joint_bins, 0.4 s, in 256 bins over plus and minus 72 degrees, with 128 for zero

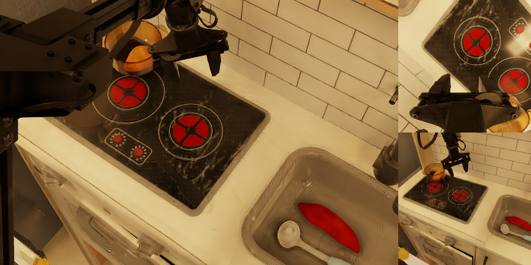R joints 15 28 -1 -6 57 -28, 384 85 144, 11 -8 -99, -71 69 -14, 43. Camera 44 -179 689, 41 31 -86, 60 -80 0

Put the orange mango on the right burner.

147 146 94 127 149 165 217
